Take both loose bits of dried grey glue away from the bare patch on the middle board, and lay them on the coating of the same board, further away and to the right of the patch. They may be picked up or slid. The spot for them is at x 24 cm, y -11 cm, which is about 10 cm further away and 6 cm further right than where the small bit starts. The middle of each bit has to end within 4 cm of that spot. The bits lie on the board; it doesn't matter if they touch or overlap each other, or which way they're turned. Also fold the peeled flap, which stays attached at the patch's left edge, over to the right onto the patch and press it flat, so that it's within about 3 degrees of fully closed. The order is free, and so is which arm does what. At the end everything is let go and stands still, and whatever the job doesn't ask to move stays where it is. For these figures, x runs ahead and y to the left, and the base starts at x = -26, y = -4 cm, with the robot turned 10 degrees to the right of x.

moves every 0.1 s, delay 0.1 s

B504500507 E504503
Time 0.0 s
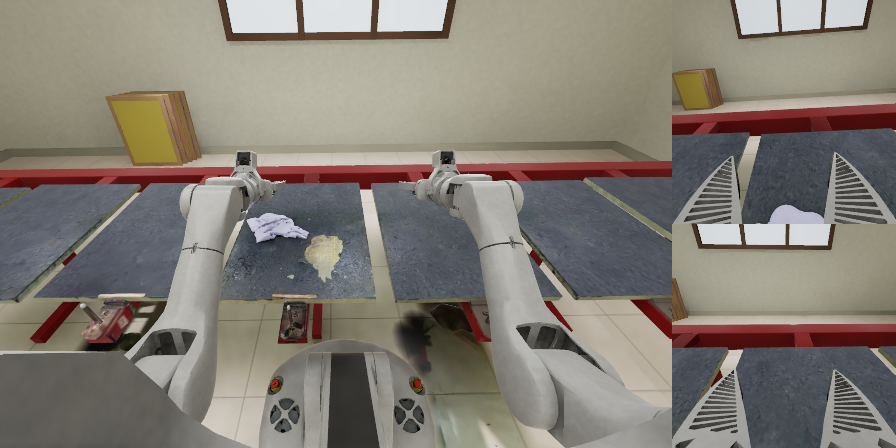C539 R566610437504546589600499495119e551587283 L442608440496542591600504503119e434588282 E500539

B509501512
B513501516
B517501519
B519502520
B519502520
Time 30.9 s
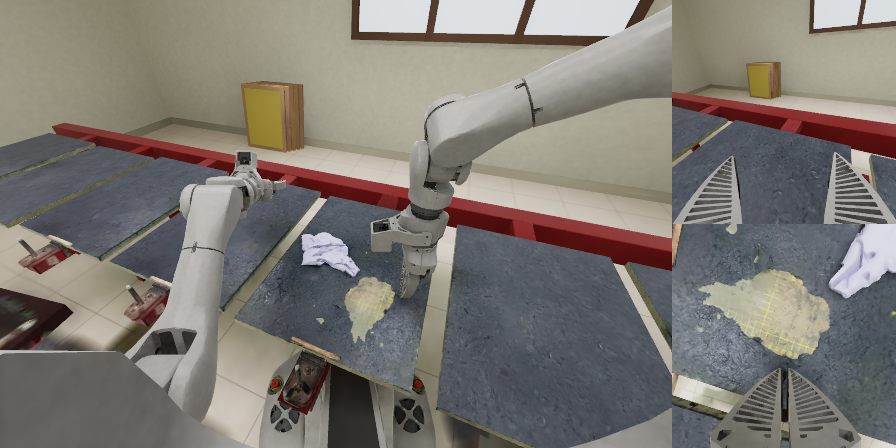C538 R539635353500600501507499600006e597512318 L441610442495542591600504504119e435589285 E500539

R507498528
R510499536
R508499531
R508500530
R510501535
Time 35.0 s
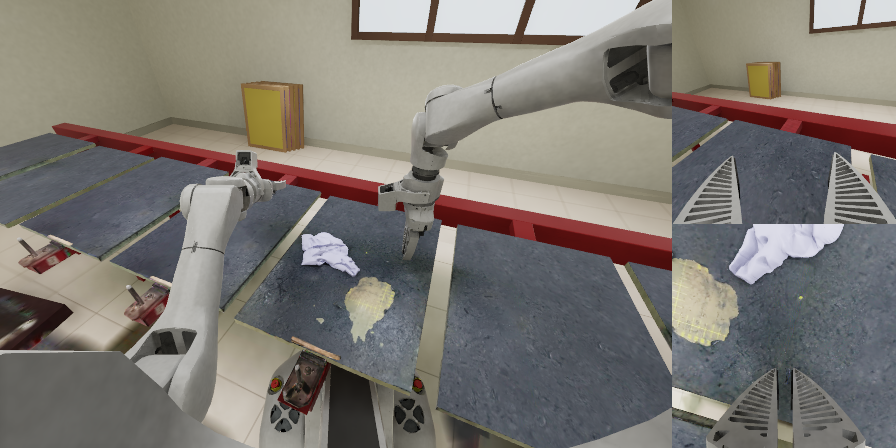C538 R544633385500600501511499599017e587517323 L441610442495542591600504504119e435589285 E500539

R482500498
R487504497500501499500
R489506497
R492505499500501500500
R494504499
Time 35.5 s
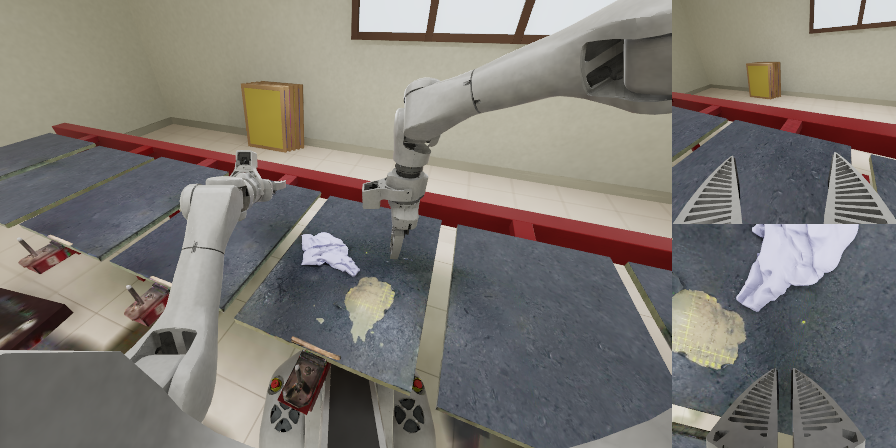C538 R537632384501600501513499599017e582517325 L441610442495542591600504504119e435589285 E500539

R496506499501501500500
R496508500
R497509498500501500500
R497508499
R499505500
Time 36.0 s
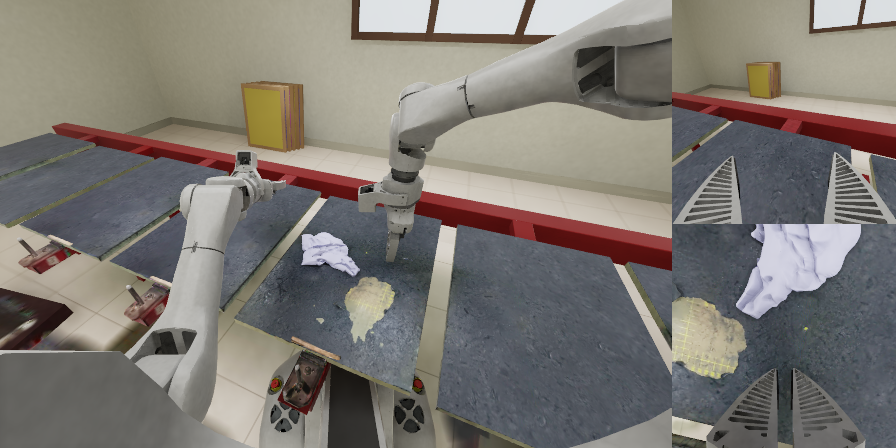C538 R535634383500600502515498599017e581518325 L441610442495542591600504504119e435589285 E500539

R500503500
R500503501
R500503501
R500502501
hold
R500502501
R500502501
R500502501
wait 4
R499503500
R498506500
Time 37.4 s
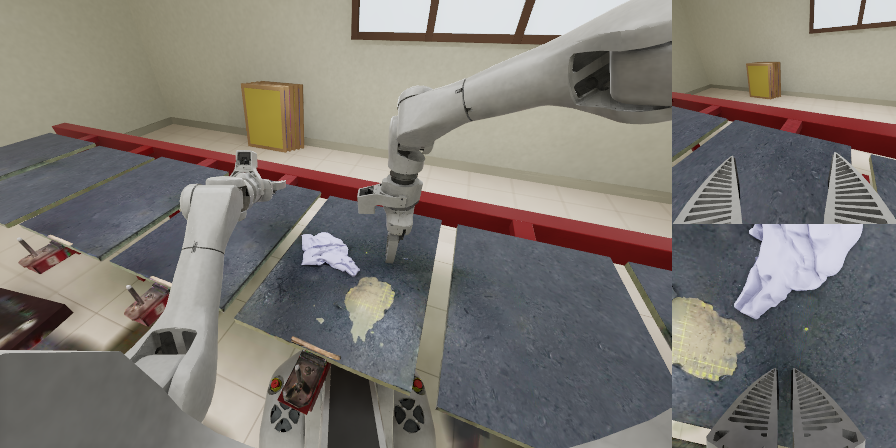C538 R535636383500600502515498599017e581519326 L441610442495542591600504504119e435589285 E500539

R498505500
R498504500
R499503501
R500503500
R500503500
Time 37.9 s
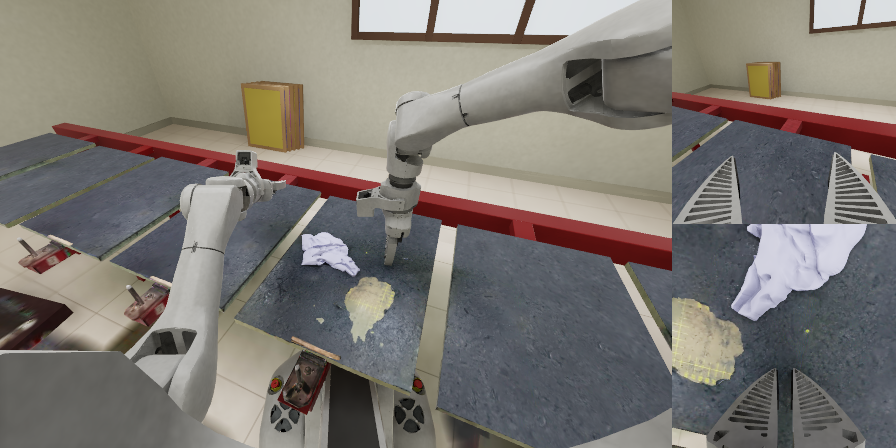C538 R534638383500600502515498599017e580521326 L441610442495542591600504504119e435589285 E500539

R500503500
R500502501
R500502501
hold
hold
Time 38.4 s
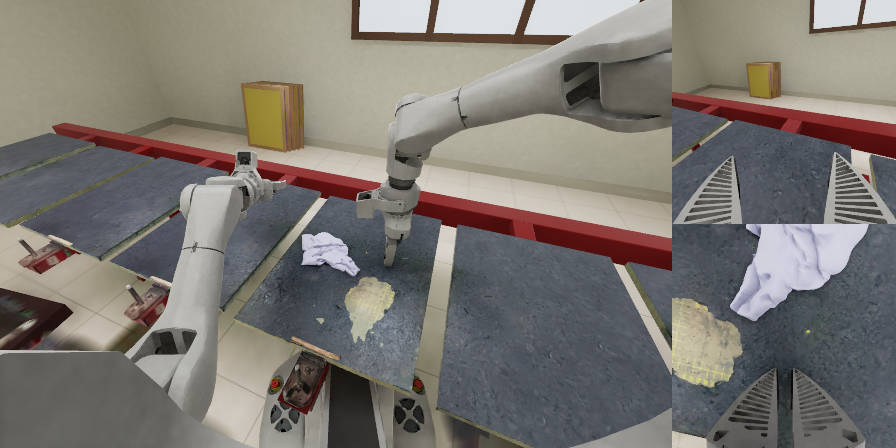C538 R534639383500600502515498599017e580521326 L441610442495542591600504504119e435589285 E500539

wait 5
R500502500500500500493
R500502500500500500493
R500502500500500500490
R501501500500500499495
hold
hold
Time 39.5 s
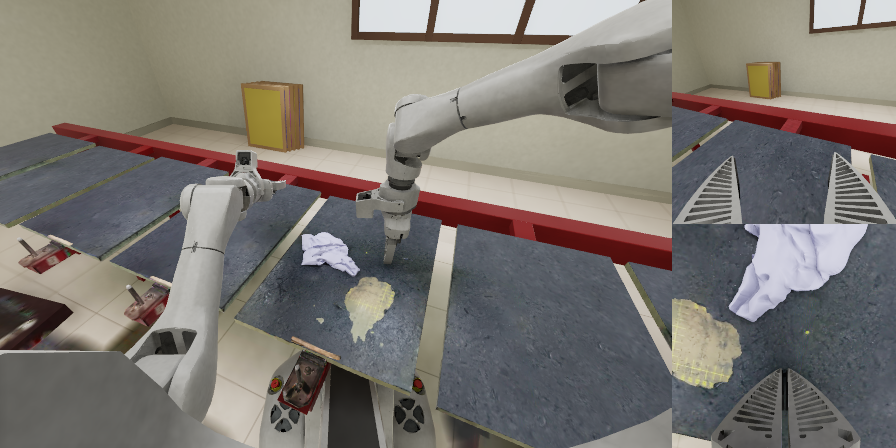C538 R534639384500600502516498599004e580521326 L441610442495542591600504504119e435589285 E500539

R502496499
R502492499
R501490500
R501489500
R501493499
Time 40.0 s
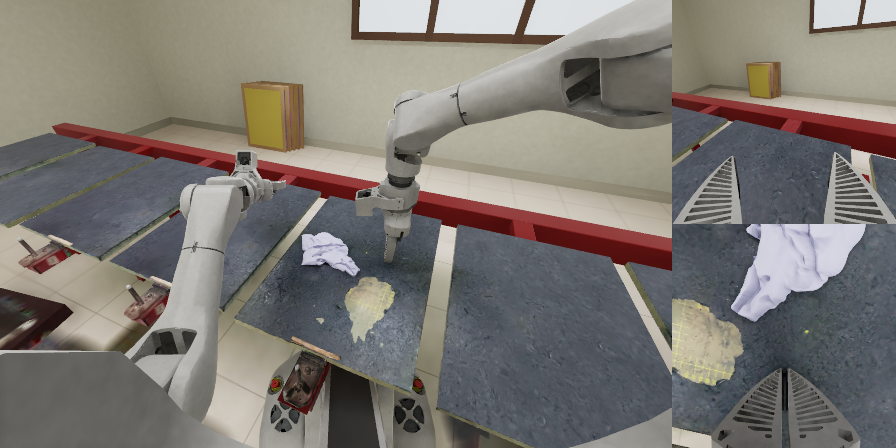C538 R534637384501600502515498599004e580520326 L441610442495542591600504504119e435589285 E500539

R501496499
R500498499
R500498499
R500498499
R500498499
R500498499
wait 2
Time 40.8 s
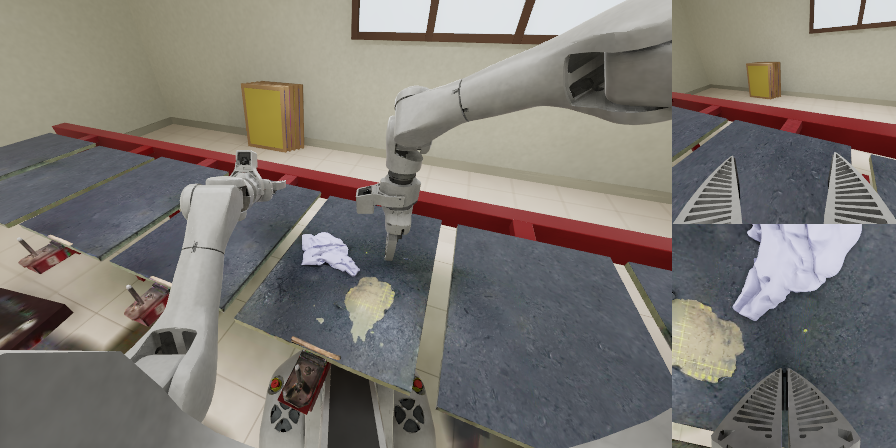C538 R534635384501600502516498599004e580519326 L441610442495542591600504504119e435589285 E500539

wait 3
R504499501
R508497502
R512500504
R512503506
R511504506
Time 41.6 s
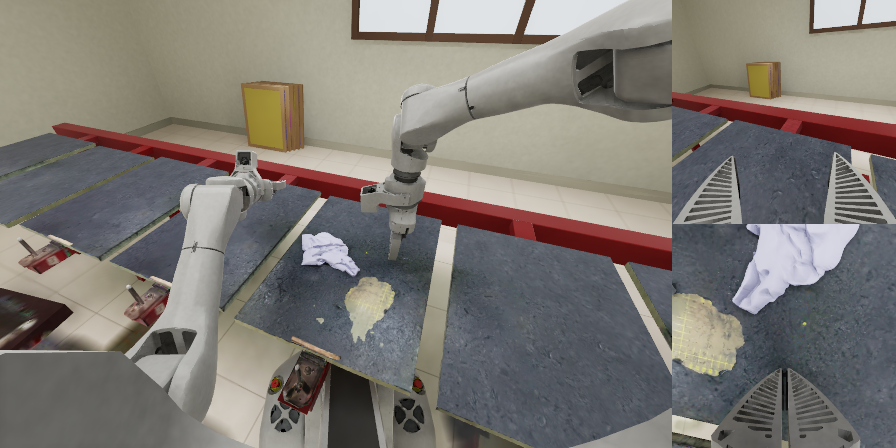C538 R537635384501600501516499599004e582519325 L441610442495542591600504504119e435589285 E500539

R510503506
R509503505
R507503504
R505505503
R505507502
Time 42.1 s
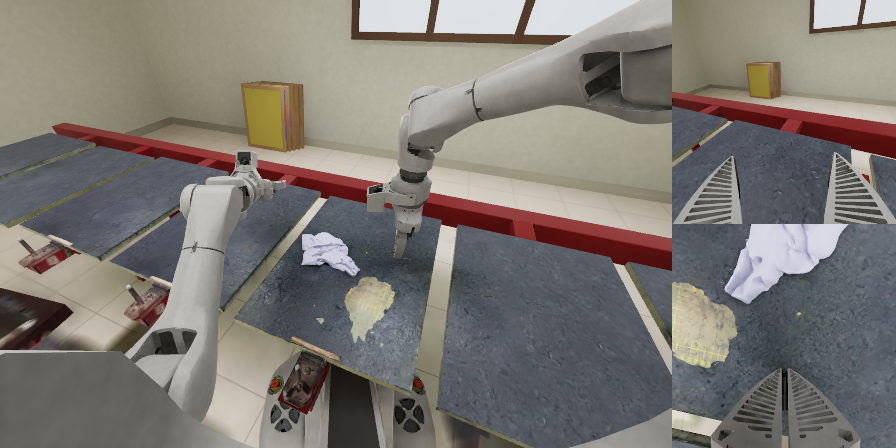C538 R541636385501600502516498599004e583519325 L441610442495542591600504504119e435589285 E500539

R505509502
R504507503
R503505503
R502503502
R502503502
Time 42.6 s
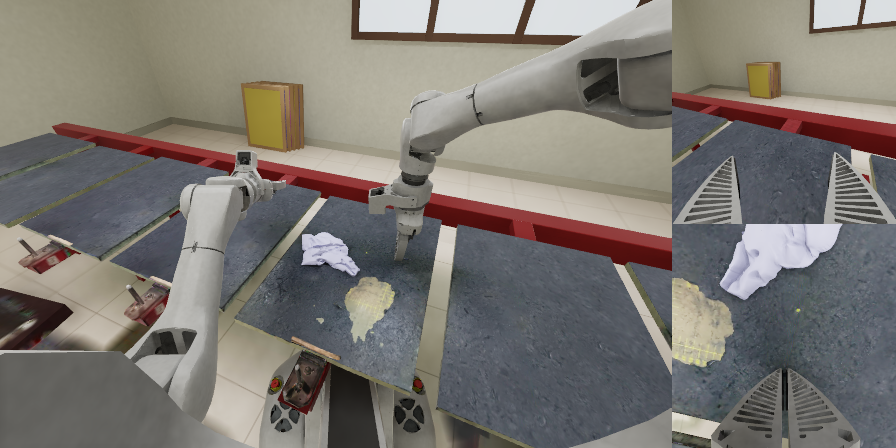C538 R542638385501600501516498599004e584520325 L441610442495542591600504504119e435589285 E500539

R502503502
R502502502
R502502502
R502502502
R502502502
R502502502
R501502501
R500502501
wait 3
R500500501500500500515
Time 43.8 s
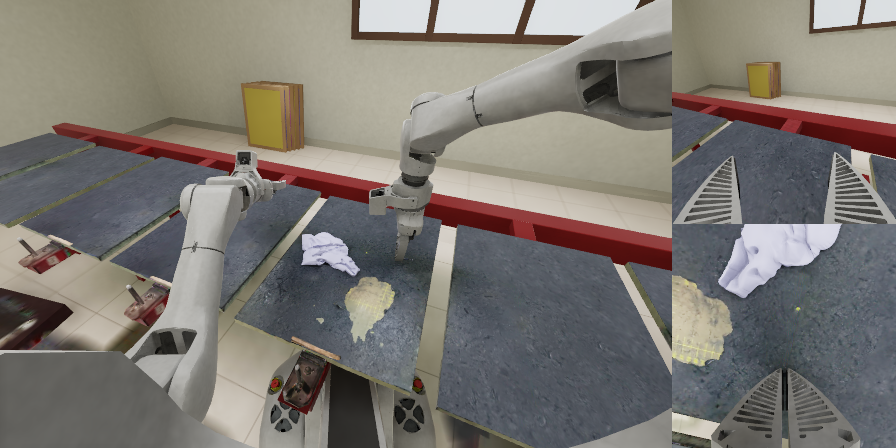C538 R542638386501600502516498599004e584520325 L441610442495542591600504504119e435589285 E500539

R500500501500500500515
R500500500500500500510
hold
hold
hold
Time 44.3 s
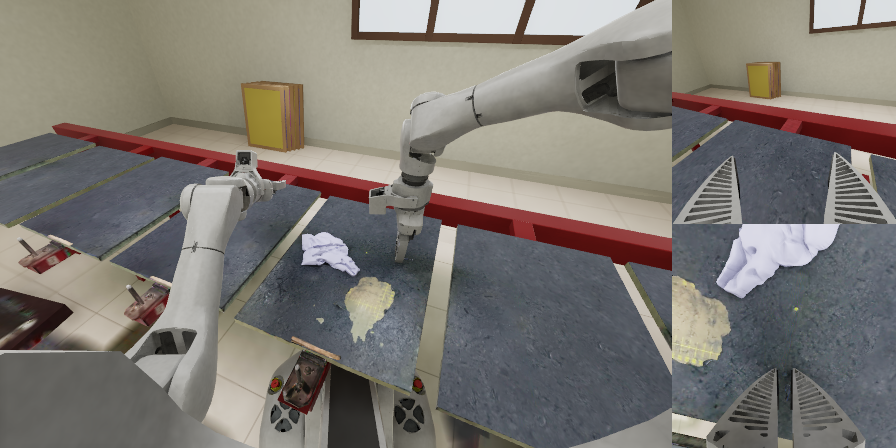C538 R542638386501600502516498599017e584520325 L441610442495542591600504504119e435589285 E500539

hold
R496497495500499500500
R493493490
R484487485500498501483
R477484481500497501483
R479486483500497500500
R478488483500497500500
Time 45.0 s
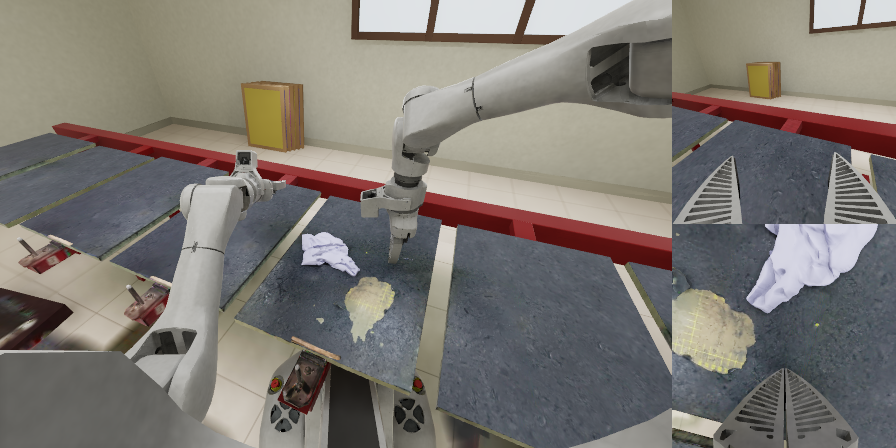C538 R535634379500600501512498599000e584517325 L441610442495542591600504504119e435589285 E500539

R473489480500497500500
R474491480500497500500
R475493480500496500500
R473493479500496500500
R473494480500497500500
